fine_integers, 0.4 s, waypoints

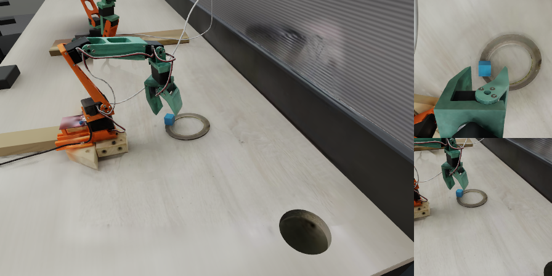R 122 37 47, -2 -1 -100, 89 -45 -2, 39. Camera 104 -459 356, 17 76 -63, 97 -22 -1
12159,3666,4712,-26699,-16442,386,3892

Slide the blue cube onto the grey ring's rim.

11540,3324,7951,-26703,-16498,207,3998
